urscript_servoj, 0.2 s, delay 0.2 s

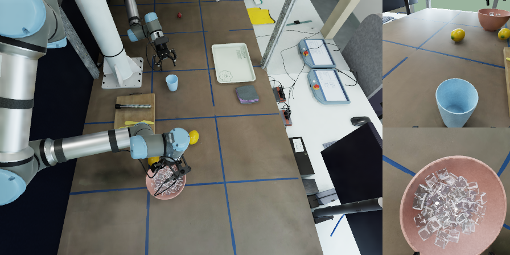R joints 74 -109 112 -97 136 70, 294 -736 156, -28 1 -96, -84 -48 24, 88. L joints -14 -126 -86 -154 -87 -14, 320 -87 111, 25 -73 -63, -94 -33 1, 87. Camera 405 -1012 1057, 3 46 -89, 100 -7 -1
servoj([1.2913, -1.9108, 1.9465, -1.6904, 2.3724, 1.2153]) # right
rq_move(0) # right
servoj([-0.2394, -2.1917, -1.5086, -2.6948, -1.5116, -0.2400]) # left
rq_move(2) # left

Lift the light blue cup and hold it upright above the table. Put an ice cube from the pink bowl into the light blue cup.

servoj([-0.2309, -2.2092, -1.4848, -2.7186, -1.5099, -0.2286]) # left
